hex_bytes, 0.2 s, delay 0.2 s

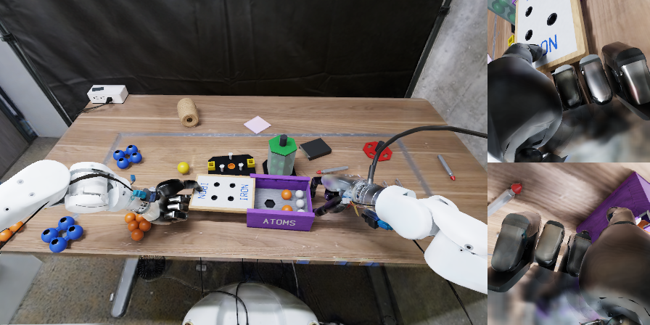R 187 585 392, -34 94 4, -12 0 -99, 39, tips -24 -136 242, -22 -187 243, -3 -138 146, 20 -138 142, 36 -148 131. L -122 564 423, 94 13 33, -12 99 -3, 8, tips -25 158 224, -27 174 225, -6 148 137, 11 154 131, 27 162 117. Camera 631, -1 73 68, 100 1 0

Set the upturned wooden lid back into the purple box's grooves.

8008008008008008008DA80080080080080080080080080080080080080080080080F7FA831800800800FFF800800800800800800800800800800800800800800800
